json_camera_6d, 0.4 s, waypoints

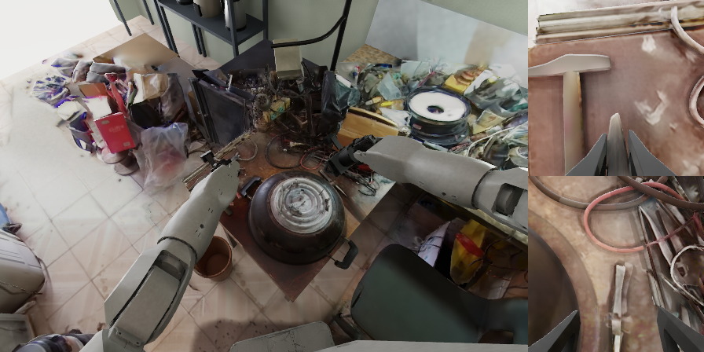R 259 -40 994, -29 21 93, 76 -54 36, 60. L -176 18 1007, -29 15 95, 77 -55 32, 17. Base. Head -12 58. Camera 915, -2 -53 -85
{"right": {"position": [0.259, -0.040, 0.994], "rotation": [-0.580, -0.814, 0.003, 0.760, -0.540, 0.360], "gripper": 0.060}, "left": {"position": [-0.176, 0.018, 1.007], "rotation": [-0.565, -0.824, -0.047, 0.772, -0.547, 0.322], "gripper": 0.017}, "base": [0.000, 0.000, 0.000], "head": [-0.211, 1.011]}

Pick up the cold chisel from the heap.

{"right": {"position": [0.262, -0.037, 0.996], "rotation": [-0.577, -0.817, 0.002, 0.761, -0.536, 0.366], "gripper": 0.060}, "left": {"position": [-0.177, 0.012, 1.005], "rotation": [-0.566, -0.823, -0.049, 0.773, -0.550, 0.316], "gripper": 0.000}, "base": [0.000, 0.000, 0.000], "head": [-0.211, 1.011]}
